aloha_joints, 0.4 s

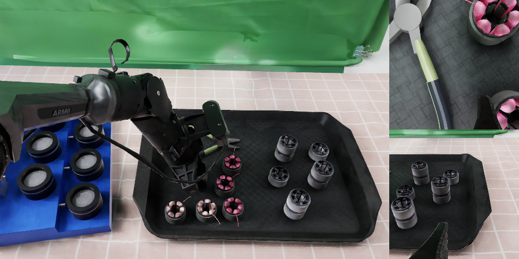R joints 0 -3 2 4 22 -3, 174 -293 138, 95 2 -31, 3 -100 0, 100. L joints -30 121 -83 -28 43 68, 366 8 27, 7 -41 -91, -98 -20 1, 35. Camera 17 28 521, 68 -2 -73, 0 -100 2
[-0.516, 2.109, -1.445, -0.497, 0.752, 1.183, 0.35, -0.007, -0.045, 0.043, 0.064, 0.388, -0.051, 1.00]

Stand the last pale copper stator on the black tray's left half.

[-0.509, 2.114, -1.448, -0.510, 0.748, 1.192, 0.50, -0.007, -0.045, 0.043, 0.064, 0.388, -0.051, 1.00]
